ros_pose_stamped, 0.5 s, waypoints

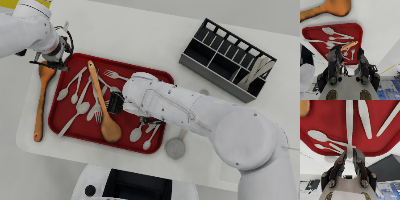R 353 14 50, 0 -8 -100, 100 1 0, 18. L 441 313 134, -1 -5 -100, 100 -7 0, 45. Camera 227 -11 998, 16 4 -99, 22 -98 0
right_pose: {position: {x: 0.3531, y: 0.0140, z: 0.0498}, orientation: {x: 0.703, y: 0.710, z: -0.031, w: 0.029}}
right_gripper: {position: 0.0178}
left_pose: {position: {x: 0.4415, y: 0.3134, z: 0.1340}, orientation: {x: 0.733, y: 0.680, z: -0.018, w: 0.015}}
left_gripper: {position: 0.0446}

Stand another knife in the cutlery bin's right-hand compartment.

right_pose: {position: {x: 0.3553, y: -0.0057, z: 0.0765}, orientation: {x: 0.703, y: 0.709, z: -0.042, w: 0.043}}
right_gripper: {position: 0.0000}
left_gripper: {position: 0.0454}
